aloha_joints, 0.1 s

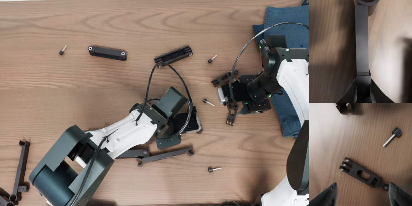R joints -2 104 75 -66 -19 -104, 311 -209 92, -6 33 -94, 98 18 0, 52. L joints -44 107 58 -26 10 34, 248 -22 21, 7 -30 -95, -98 -21 -1, 11. Camera 30 19 907, 34 1 -94, -2 -100 -2
[-0.776, 1.863, 1.013, -0.457, 0.174, 0.592, 0.12, -0.034, 1.821, 1.311, -1.148, -0.337, -1.823, 0.57]

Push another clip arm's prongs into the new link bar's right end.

[-0.778, 1.870, 1.011, -0.453, 0.191, 0.611, 0.00, -0.035, 1.818, 1.317, -1.152, -0.338, -1.824, 0.58]
